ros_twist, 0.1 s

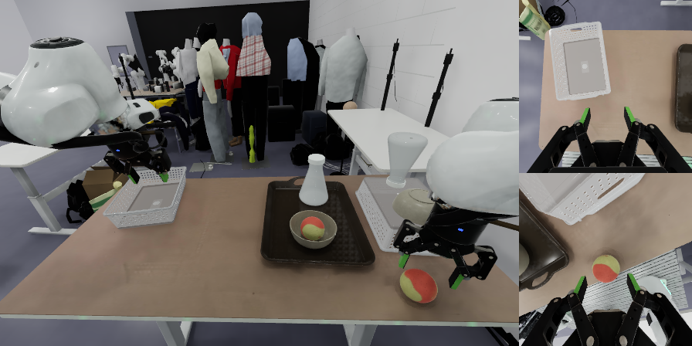R 302 -358 72, -3 10 -99, -50 -86 -7, 83. L 504 284 200, 36 1 -93, 4 -100 0, 75. Camera -15 -42 496, 88 5 -48, 3 -100 -5

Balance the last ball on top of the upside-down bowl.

right_twist: {linear: {x: -0.009, y: 0.009, z: -0.124}, angular: {x: 0.00, y: 0.00, z: 0.00}}
right_gripper: {position: 0.083}
left_twist: {linear: {x: 0.000, y: 0.000, z: 0.000}, angular: {x: 0.00, y: 0.00, z: 0.00}}
left_gripper: {position: 0.074}
